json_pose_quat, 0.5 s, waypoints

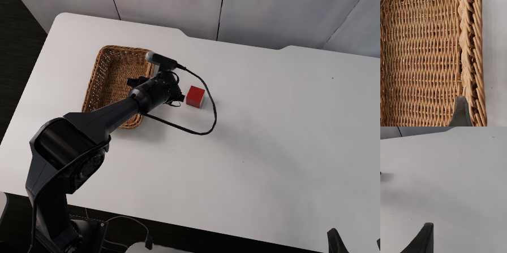R 105 -303 282, 85 11 -51, 3 -99 -16, 99. L 432 203 106, 35 34 -87, 1 -93 -36, 58. Camera 86 25 833, 33 6 -94, 18 -98 0
{"right": {"position": [0.105, -0.303, 0.282], "rotation": [0.080, -0.868, 0.027, -0.489], "gripper": 0.099}, "left": {"position": [0.432, 0.203, 0.106], "rotation": [0.182, -0.967, 0.027, -0.177], "gripper": 0.058}}

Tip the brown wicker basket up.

{"right": {"position": [0.106, -0.303, 0.282]}, "left": {"position": [0.431, 0.211, 0.111], "rotation": [0.193, -0.966, 0.018, -0.173]}}
